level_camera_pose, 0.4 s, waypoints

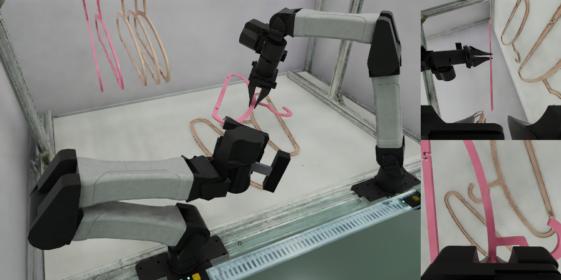R 126 469 851, -19 96 21, 94 24 -24, 12. L 30 428 648, 14 13 98, -29 95 -9, 58. Camera 629, 0 58 82, 100 0 0
R531617463481596521594524476012 L508607412514513598471595491058

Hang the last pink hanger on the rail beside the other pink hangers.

R531616462481596521594524476000 L510608415512511599472596493058
